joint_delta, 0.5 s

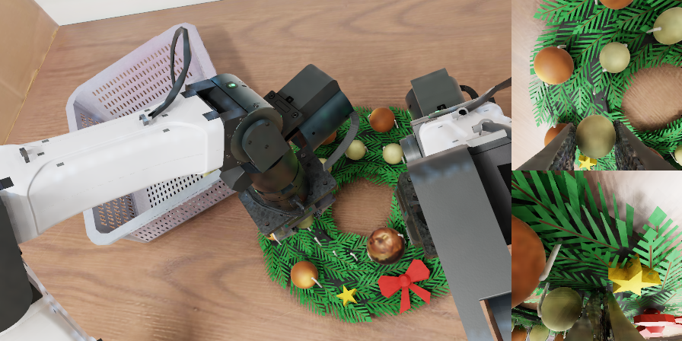R joints 22 104 54 -35 -22 89, 265 -81 31, -5 37 -93, -92 -37 -10, 0. L joints -38 106 74 -59 -6 -82, 265 59 83, 5 10 -99, 67 -74 -4, 27. Camera -2 -201 699, 43 44 -79, 21 -90 -39

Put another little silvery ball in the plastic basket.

R501514487506513499500 L511489500492505509494
